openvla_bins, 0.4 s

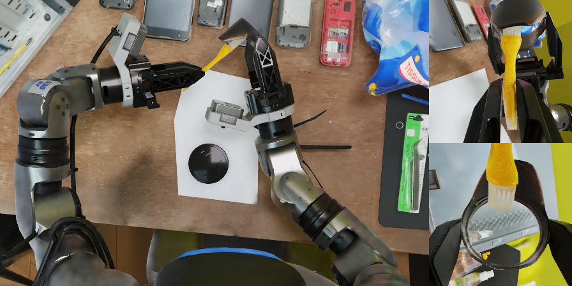R 56 -136 761, -25 -94 -22, 9 21 -97, 68. L -26 -96 765, 95 -17 25, 30 41 -86, 11. Camera 878, -4 -3 -100

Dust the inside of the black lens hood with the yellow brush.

128 128 128 128 128 128 86 127 127 127 130 133 122 0
